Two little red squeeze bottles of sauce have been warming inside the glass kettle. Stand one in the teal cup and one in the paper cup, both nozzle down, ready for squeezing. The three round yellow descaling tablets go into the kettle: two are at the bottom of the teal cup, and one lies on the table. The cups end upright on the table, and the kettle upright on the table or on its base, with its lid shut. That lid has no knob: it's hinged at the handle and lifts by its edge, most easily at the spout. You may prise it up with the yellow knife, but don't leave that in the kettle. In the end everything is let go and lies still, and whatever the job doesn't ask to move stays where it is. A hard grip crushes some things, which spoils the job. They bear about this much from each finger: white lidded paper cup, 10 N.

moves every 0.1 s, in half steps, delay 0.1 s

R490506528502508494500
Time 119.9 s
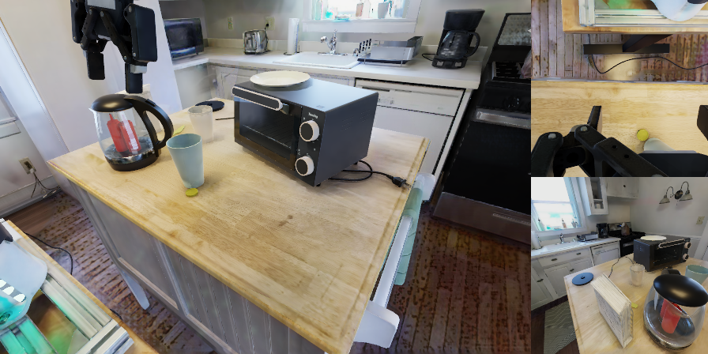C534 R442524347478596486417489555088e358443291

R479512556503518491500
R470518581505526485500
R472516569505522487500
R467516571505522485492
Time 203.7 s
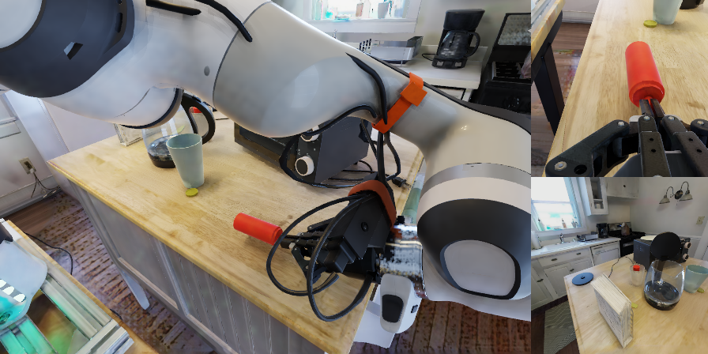C534 R502589333424538553556496583005e456511321

R509526486492508506495
R508524484492508506495
R508526484492510506495
R508524484494510506495
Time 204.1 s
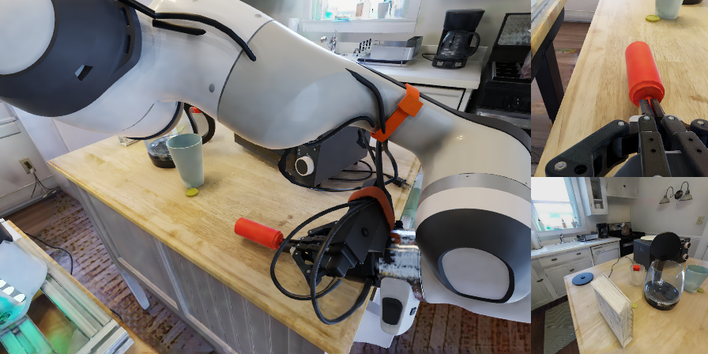C534 R502592333423538552555496584005e456514320

R508518484494510504495
R510514484492510504495
R510510484492508504495
R509508486492508504495
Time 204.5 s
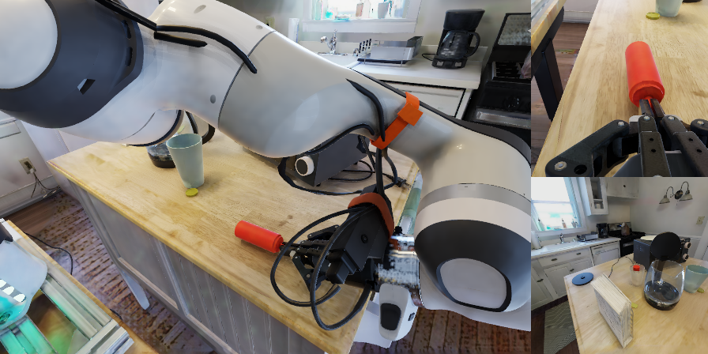C534 R502593333423537552555496584005e456516319

R507508486492508504495
R505508487494508504495
R504508489495506502495
R502506494
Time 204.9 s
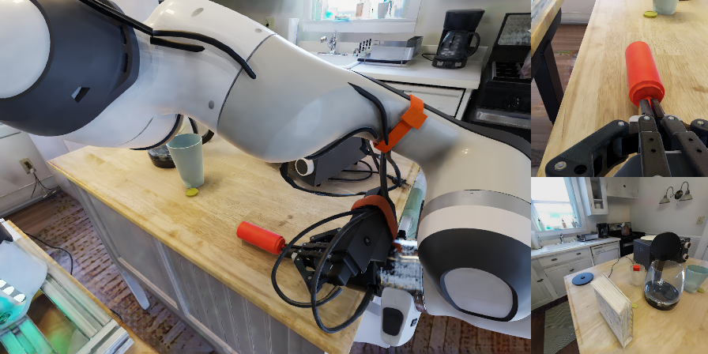C534 R503593332424537554557499582005e456516318

R503506499
R501504503
R501504503
hold
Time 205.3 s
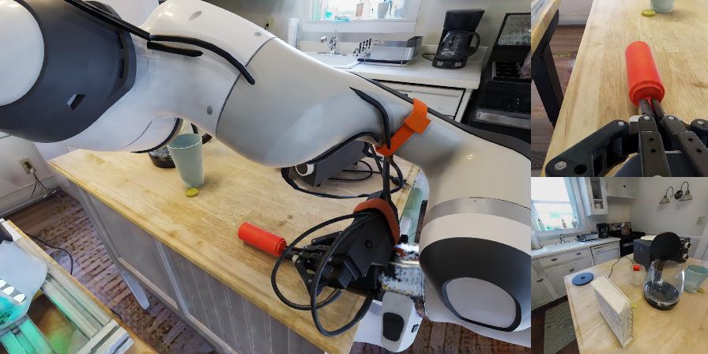C534 R503594331425537555559500581005e456517316

hold
hold
hold
hold
hold
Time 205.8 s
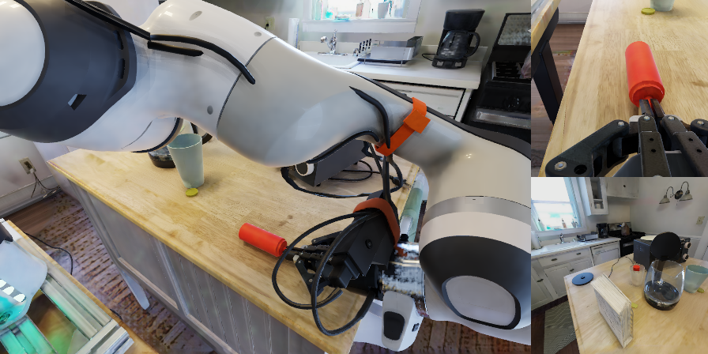C534 R504594331425538554558500581005e456517317

hold
hold
hold
hold
R498500499500500500526
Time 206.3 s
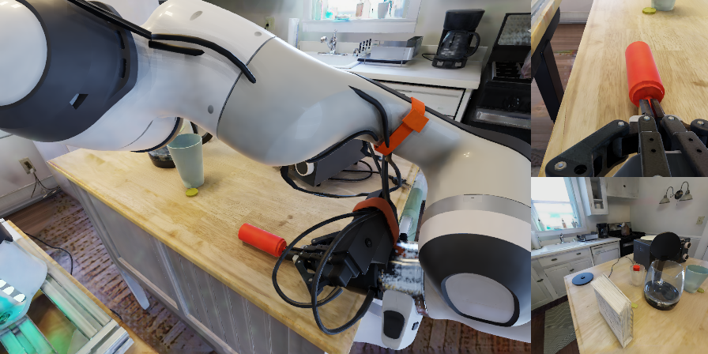C534 R503594331425538554558500581005e456517317

R498500499500500500526
R498500499500500500525
R498500499500500500515
R498498499500500500506
